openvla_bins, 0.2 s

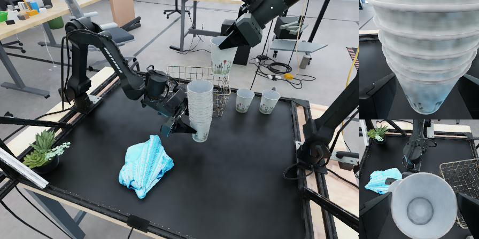R 118 -204 525, -68 38 63, 29 -64 71, 74. L 58 17 687, 86 49 -10, -43 60 -68, 65. Camera 593, 0 -74 -67

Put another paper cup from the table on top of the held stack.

99 135 119 128 116 117 231 128 128 128 128 128 128 195
